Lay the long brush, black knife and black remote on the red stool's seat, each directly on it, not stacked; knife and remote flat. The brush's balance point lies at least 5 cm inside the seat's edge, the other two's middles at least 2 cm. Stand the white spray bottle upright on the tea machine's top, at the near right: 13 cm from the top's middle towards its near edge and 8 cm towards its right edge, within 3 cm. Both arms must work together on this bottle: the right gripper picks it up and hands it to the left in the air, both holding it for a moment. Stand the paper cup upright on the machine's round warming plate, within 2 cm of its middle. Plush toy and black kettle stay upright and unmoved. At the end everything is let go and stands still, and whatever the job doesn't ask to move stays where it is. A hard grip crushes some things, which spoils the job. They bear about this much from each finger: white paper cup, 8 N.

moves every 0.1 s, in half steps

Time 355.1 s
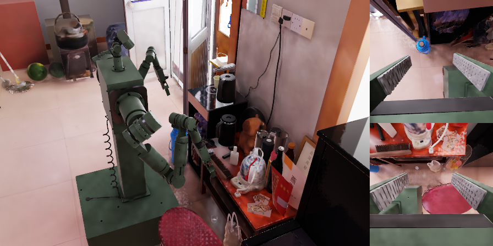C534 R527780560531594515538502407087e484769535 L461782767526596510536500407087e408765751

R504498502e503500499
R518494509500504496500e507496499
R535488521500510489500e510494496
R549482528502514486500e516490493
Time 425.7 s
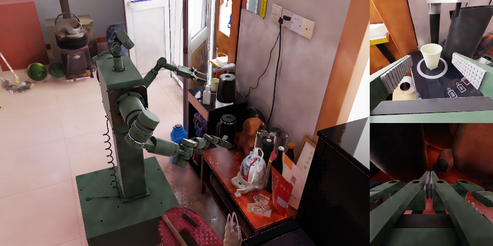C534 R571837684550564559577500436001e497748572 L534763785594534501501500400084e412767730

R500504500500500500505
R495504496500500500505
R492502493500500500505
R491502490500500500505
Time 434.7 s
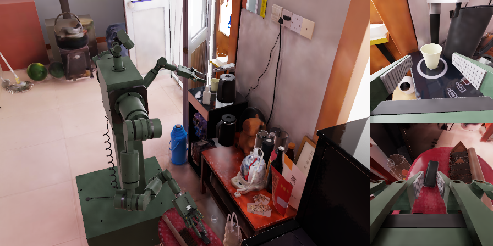C534 R516844513552563443426499433029e444767497 L534763785594534501501500400084e412767730

R500504500500500500527
R500500500500500500527
R500500500500500500524
R500500500500500500507
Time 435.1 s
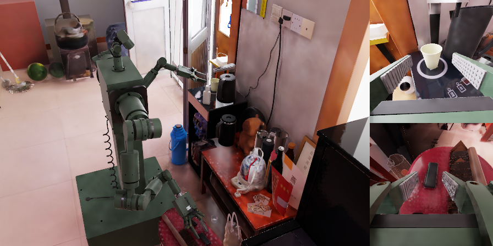C534 R516845513552563443426499432054e444767497 L534763785594534501501500400084e412767730

R500474500
R500448500
R500426500
R500408500
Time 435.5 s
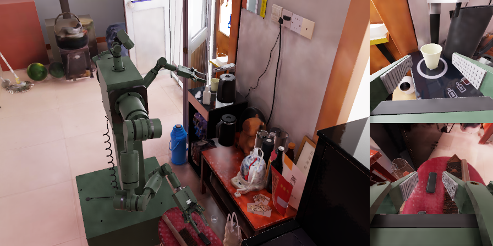C534 R516834514552563443426499432054e444766495 L534763785594534501501500400084e412767730

R499424502
R499442502
R500470500
R502496501
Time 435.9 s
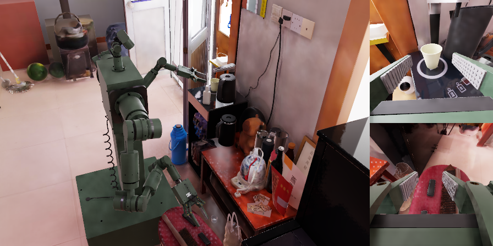C534 R516821514552563443426500433054e444765494 L534763785594534501501500400084e412767730

hold
hold
hold
hold
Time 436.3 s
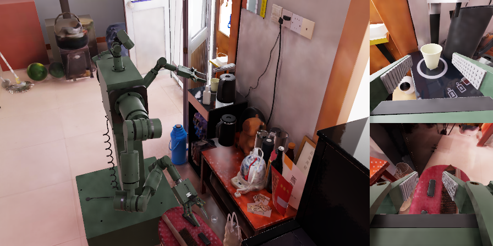C534 R516821514552563443426500433054e444765494 L534763785594534501501500400084e412767730

hold
hold
hold
hold
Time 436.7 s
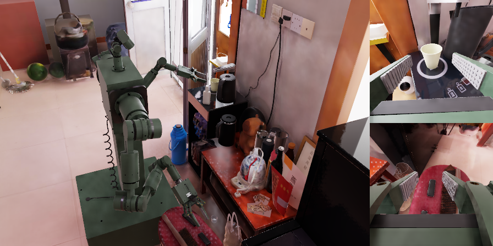C534 R516821514552563443426500432054e444765494 L534763785594534501501500400084e412767730

hold
hold
hold
hold
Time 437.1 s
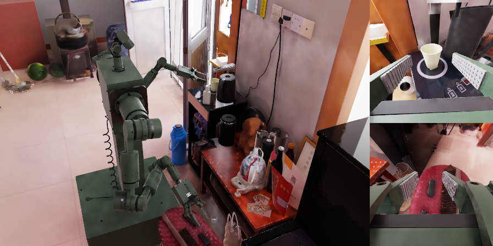C534 R516821514552563443426500432054e444765494 L534763785594534501501500400084e412767730

done
